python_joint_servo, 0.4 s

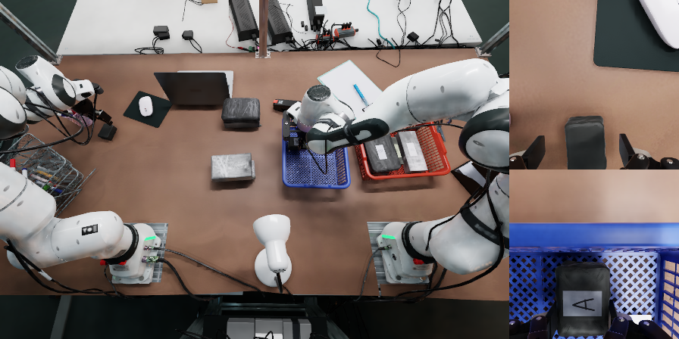R joints 24 27 17 -124 -16 149 -35, 422 -156 29, 0 0 -100, 100 -5 0, 54. L joints 15 23 9 -122 -7 144 45, 527 756 67, 0 0 -100, -29 -96 0, 82. Camera -11 34 933, 32 2 -95, 0 -100 -2
right.servo_j([0.412, 0.475, 0.289, -2.157, -0.277, 2.598, -0.613])
right.gripper.move(0.054)
left.servo_j([0.263, 0.401, 0.155, -2.124, -0.116, 2.512, 0.783])
left.gripper.move(0.082)

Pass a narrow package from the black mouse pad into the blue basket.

right.servo_j([0.410, 0.466, 0.290, -2.166, -0.275, 2.598, -0.614])
right.gripper.move(0.014)
left.servo_j([0.263, 0.401, 0.155, -2.124, -0.119, 2.512, 0.783])
